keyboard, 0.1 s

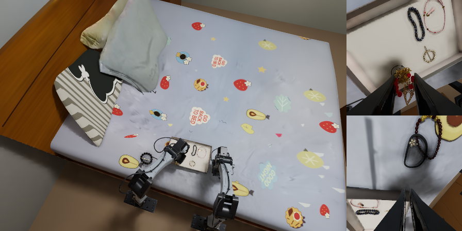R 277 1290 207, -3 100 -6, -8 -6 -99, 13. L 46 1279 297, 26 96 10, 77 -15 -62, 36. Camera 1375, 0 90 43, 100 0 0

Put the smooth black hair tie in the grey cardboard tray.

R> d3 s1 e1 L> d2 q1 x5
